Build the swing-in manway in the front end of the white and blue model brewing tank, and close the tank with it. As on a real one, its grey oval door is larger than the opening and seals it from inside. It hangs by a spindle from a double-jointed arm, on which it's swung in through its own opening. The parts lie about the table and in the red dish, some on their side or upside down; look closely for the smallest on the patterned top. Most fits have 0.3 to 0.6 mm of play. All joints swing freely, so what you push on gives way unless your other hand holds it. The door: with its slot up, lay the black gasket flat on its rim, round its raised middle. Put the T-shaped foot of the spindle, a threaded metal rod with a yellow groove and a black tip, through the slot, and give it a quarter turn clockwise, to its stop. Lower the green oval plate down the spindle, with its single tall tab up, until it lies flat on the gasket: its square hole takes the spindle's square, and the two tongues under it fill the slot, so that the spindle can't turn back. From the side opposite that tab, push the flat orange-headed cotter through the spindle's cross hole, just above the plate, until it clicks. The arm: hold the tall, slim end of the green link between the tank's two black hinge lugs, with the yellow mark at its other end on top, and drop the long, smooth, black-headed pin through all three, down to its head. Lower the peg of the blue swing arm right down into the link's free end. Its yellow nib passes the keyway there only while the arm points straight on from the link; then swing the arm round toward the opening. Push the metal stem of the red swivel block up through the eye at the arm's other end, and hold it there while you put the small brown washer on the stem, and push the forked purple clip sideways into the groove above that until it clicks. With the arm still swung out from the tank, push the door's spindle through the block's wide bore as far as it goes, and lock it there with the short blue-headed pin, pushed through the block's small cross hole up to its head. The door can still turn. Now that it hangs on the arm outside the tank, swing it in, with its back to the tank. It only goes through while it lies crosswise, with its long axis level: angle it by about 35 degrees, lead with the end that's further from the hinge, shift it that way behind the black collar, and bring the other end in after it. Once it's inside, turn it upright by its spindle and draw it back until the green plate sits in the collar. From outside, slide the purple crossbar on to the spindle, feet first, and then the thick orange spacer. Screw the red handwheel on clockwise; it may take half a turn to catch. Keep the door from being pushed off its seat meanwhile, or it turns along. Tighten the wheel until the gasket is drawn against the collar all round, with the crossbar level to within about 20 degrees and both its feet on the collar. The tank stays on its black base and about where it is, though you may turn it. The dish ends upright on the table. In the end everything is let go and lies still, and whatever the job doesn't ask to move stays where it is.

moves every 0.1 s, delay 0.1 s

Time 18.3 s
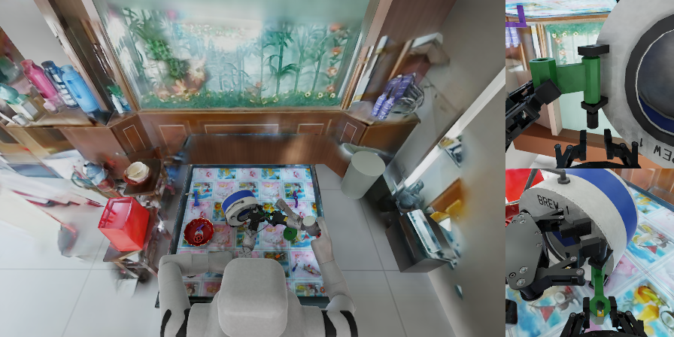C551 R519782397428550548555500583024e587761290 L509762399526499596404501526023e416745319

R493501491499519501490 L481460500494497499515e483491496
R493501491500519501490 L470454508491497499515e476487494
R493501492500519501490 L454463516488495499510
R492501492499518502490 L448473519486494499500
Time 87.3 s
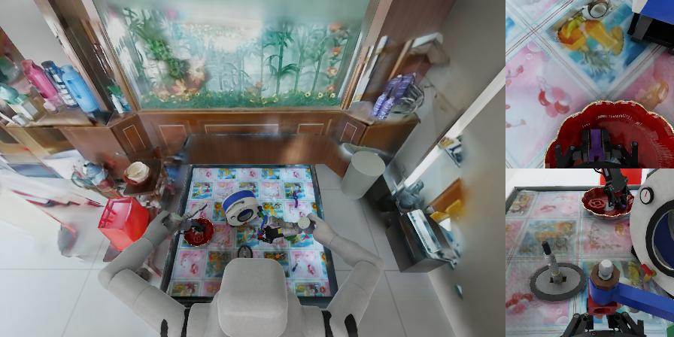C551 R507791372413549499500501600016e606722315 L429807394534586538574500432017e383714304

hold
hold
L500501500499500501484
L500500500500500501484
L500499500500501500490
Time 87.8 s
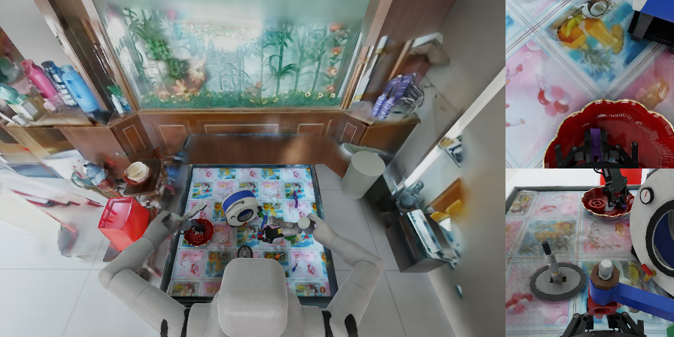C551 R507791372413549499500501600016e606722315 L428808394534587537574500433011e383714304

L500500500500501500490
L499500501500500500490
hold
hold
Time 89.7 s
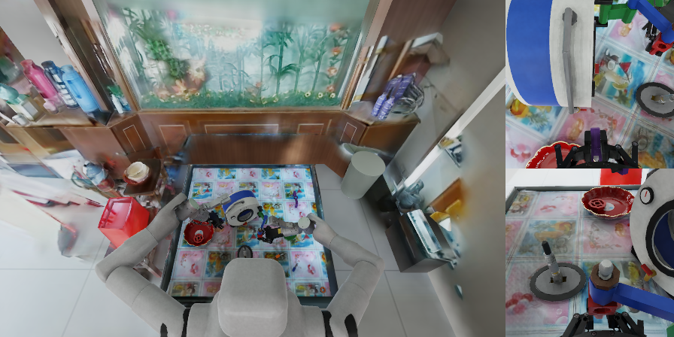C551 R507791372413549499500501600016e606722315 L464768381544587522545500411011e385704307

L559477482501517500490
L560477481501517500490
L560477482501517500490
L558480483501518500490
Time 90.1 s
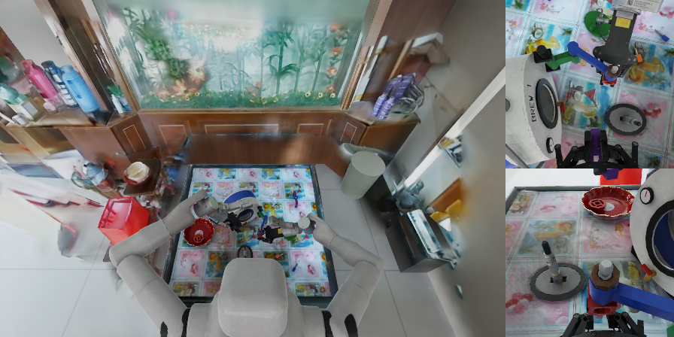C551 R507791372413549499500501600016e606722315 L487760372548587511522500403011e394701318

L556484486501517500490
L551496494501513500490
L546507499501510500490
L535516504500506501490
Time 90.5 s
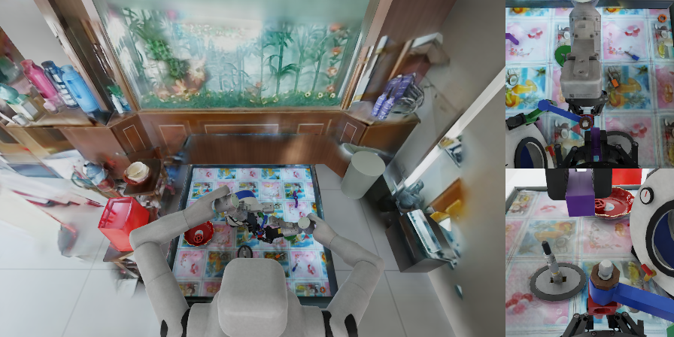C551 R507791372413549499500501600016e606722315 L509756367550587502501501400011e407698328

L528520506499503501490
L520520508
L515519507
L509514506
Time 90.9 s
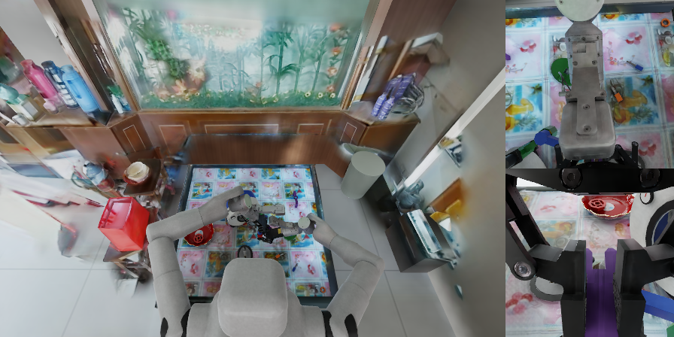C551 R507791372413549499500501600016e606722315 L520763369549587499497501400011e418700334

L507510504
L504505502
L501502500
hold
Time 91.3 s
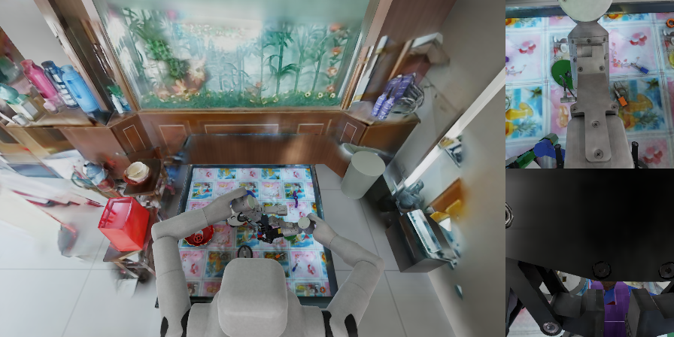C551 R507791372413549499500501600016e606722315 L522766370549587499497500400011e421702335

hold
L498502500
L495503500500500501490
L494504500
L495504499500500501490
L496504499
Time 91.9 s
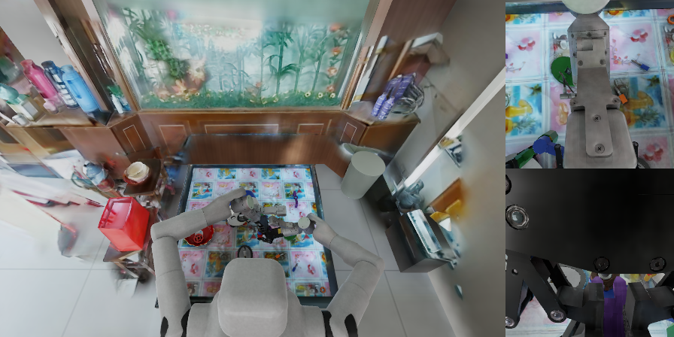C551 R507791372413549499500501600016e606722315 L521768370548588499497500400011e420702335

L498503500
hold
hold
hold
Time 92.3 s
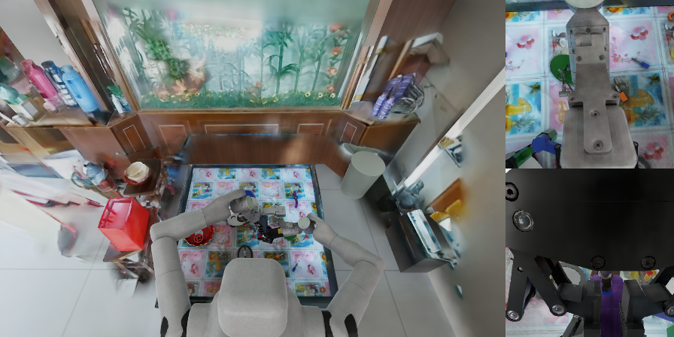C551 R507791372413549499500501600016e606722315 L520768370548588499497500400011e419702335

L497500500
L495500500
L494500500
L494500499
L494499499
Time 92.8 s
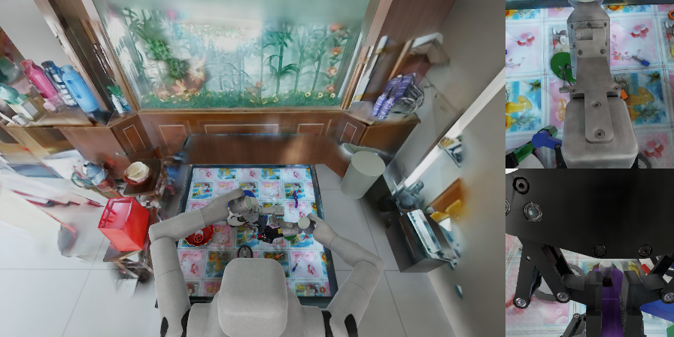C551 R507791372413549499500501600016e606722315 L518769371548588499497500400011e418702334

L494499500
L493499501
L493500501
L496499501
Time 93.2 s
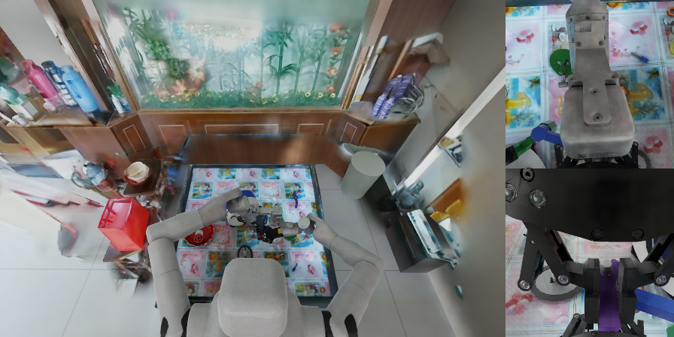C551 R507791372413549499500501600016e606722315 L516769370548588499497500400011e417702333

L498499500
L498499500
L498500501
L498500501
L498500501
L498500501
L498500501
L498500501
L499498500500500501517
L499497500500500500517
L500498500500500500514
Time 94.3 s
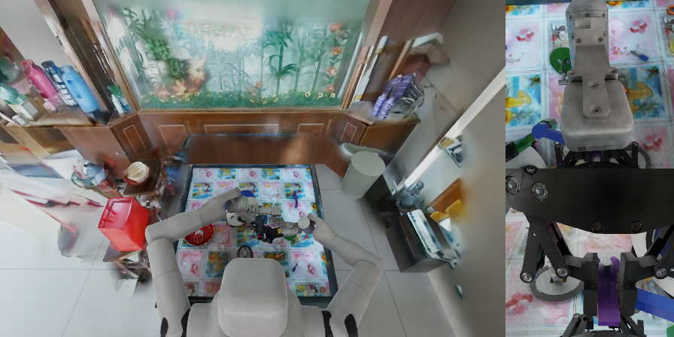C551 R507791372413549499500501600016e606722315 L515768371548588499497500400018e416702333

L502499499
L502499499
L502499499
L502499499
L502499499
L502499499
L502499499
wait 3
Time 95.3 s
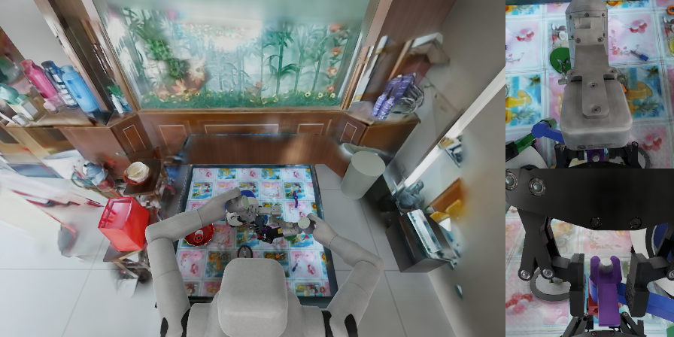C551 R507791372413549500500501600016e606722315 L515768370548588499497500400027e416701333

hold
R501500499500500500517
R502499500500500500517
R501499500500500500514
hold
R508500500
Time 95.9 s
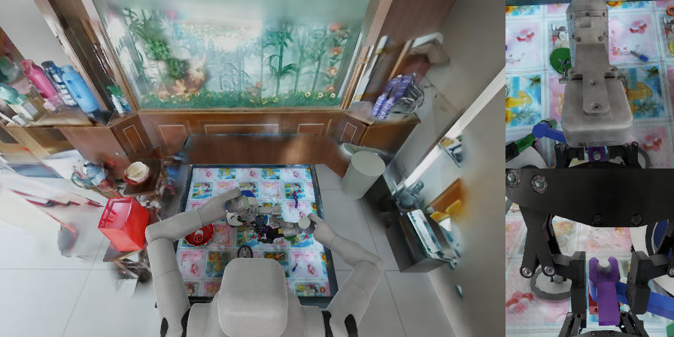C551 R508791372413549499500501600031e607722315 L515768370548588499497500400027e416701333

R517500501
R523501502502500500500
R523502503503499499500
R518503504510493496500
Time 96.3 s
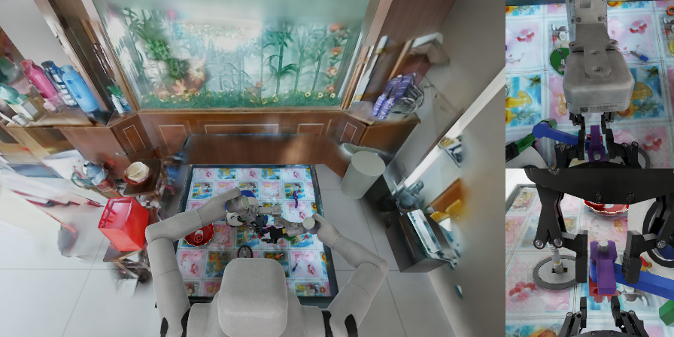C551 R514791372413549500499499600031e609721313 L515768370548588499497500400027e416701333

R513503506518487494500
R509499508522485493500
R508499507522485493500
R507498507522485493500e502497500
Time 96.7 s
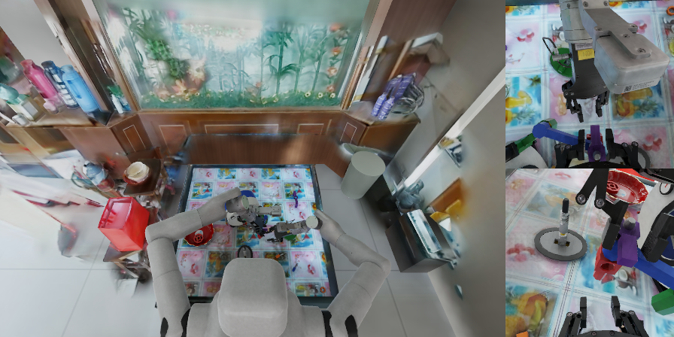C551 R520793373419558498479475595031e609719314 L515768370548588499497500400027e416701333

R508499508522486493500e503498498
R508498508521486495500
R509499506521485494500
R509498507522486493500
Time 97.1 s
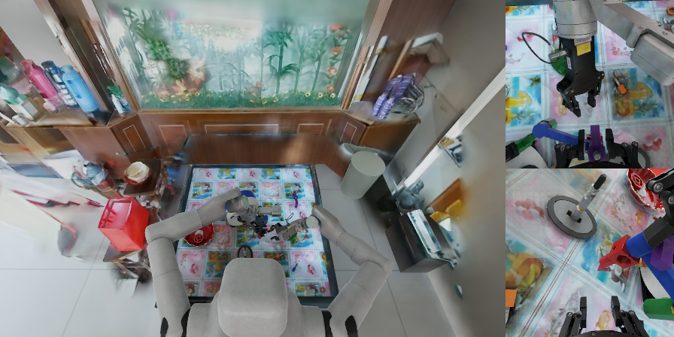C551 R524793376426568501456451575031e610717314 L515768370548588499497500400027e416701333

R509498506522486493500
R509498506521485493500
R509498506521485494500
R509499506520484493500
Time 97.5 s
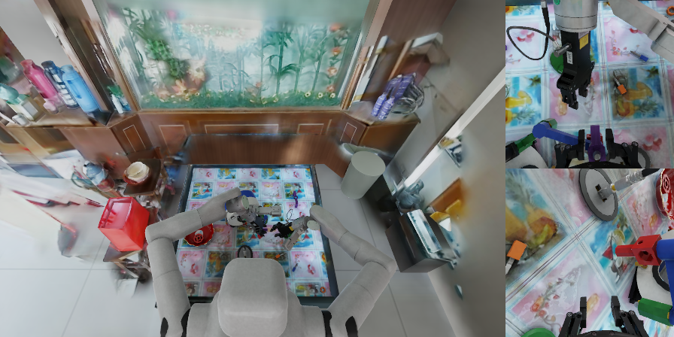C551 R529794379434575509435438545031e612714313 L515768370548588499497500400027e416701333

R510499506518483492500
R509498507515480491500 L496493500
R509498507512479490500e492501508 L492486500
R508498509509478488500e486500514 L499480496501499496500
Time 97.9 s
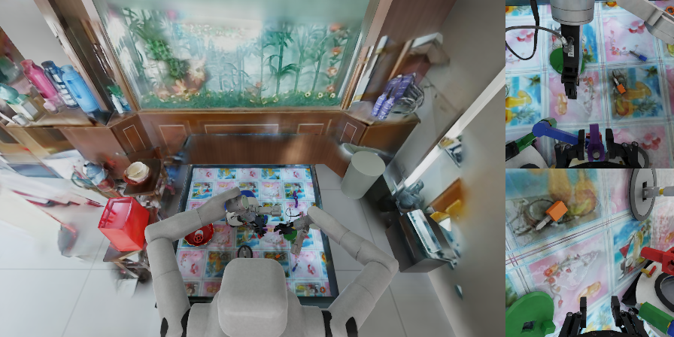C551 R534795381443581510419442509031e612712313 L514766370548588498497500400027e415701333

R506499508506477488500 L508478491502498493500
R506498509505477487500 L524482478503494486508
R506498509505477487500 L537487468504491481508
R506498508505477487500 L533512462503490480505
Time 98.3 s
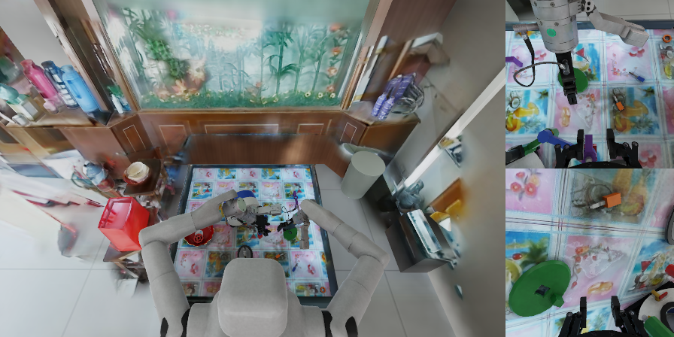C551 R540795383458591501412460475031e606711320 L521758366560579507505505400031e410706330

R506498508505477487500e477481519 L527530465502488481500
R505498508505478487500e477475519 L515549469499487484500
R508497509506478486500 L509555473499487487500
R506497508505480488500 L501557479498488491500
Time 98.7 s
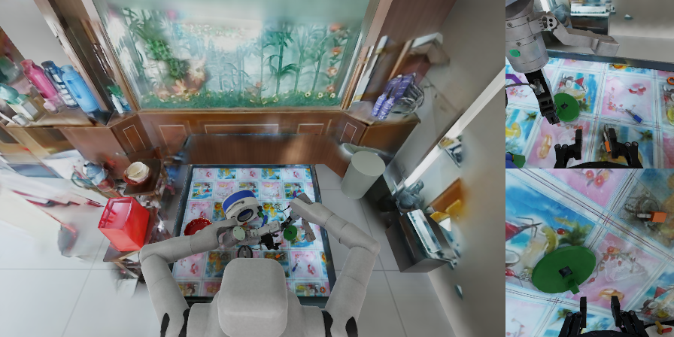C551 R544796386478597496419479445031e597705327 L531769356576560524525507403034e404727322

R505498506504482489500 L499554481498491493500
R505498506503485491500e478473510 L496546487498492495500
R504498506503486492500e479473509 L495542489498492496500e500529476
R506496507504489492500 L496534493499493497500e501525479
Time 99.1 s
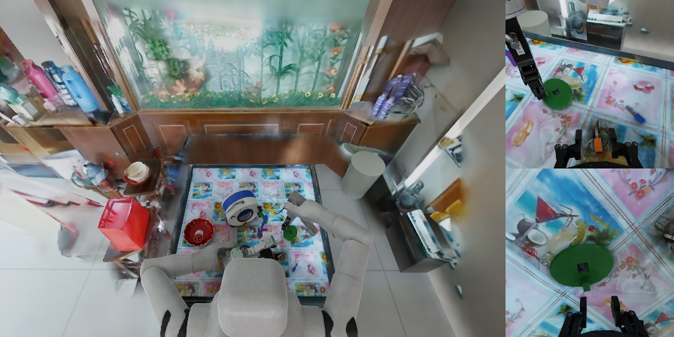C551 R547796388493600496433493426031e590697331 L530787351578552535539503408034e402740313

R503497505503491494500 L497529493498494497500
R501499501501493496500 L498520495499496498500
R500499501501495497500e488487503 L498516495
R499499501501497498500e491489502 L499508497
